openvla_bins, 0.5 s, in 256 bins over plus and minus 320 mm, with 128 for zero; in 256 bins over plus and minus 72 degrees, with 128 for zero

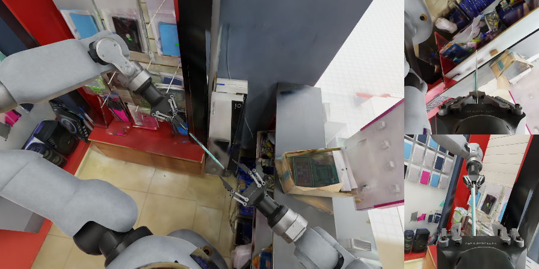R 78 106 612, -68 -61 41, 70 -71 8, 61. L -56 -20 650, 65 68 36, 70 -71 8, 2. Camera 858, 0 -51 -86

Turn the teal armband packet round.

124 124 130 128 128 128 151 128 128 128 128 128 128 0
